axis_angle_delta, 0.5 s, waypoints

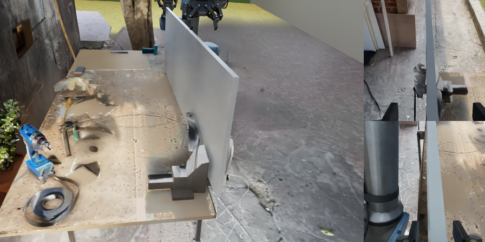R 275 265 413, 4 69 -72, 100 -6 0, 44. L 329 1172 536, 5 74 -67, 100 -7 0, 87. Camera 681 2200 804, -23 -82 -53, -97 24 6

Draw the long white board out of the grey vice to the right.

right position: 0.2 1.1 -0.9; rotation: 0.35 -0.64 -0.68 0.8; gripper: 4.0
left position: 0.0 0.0 0.0
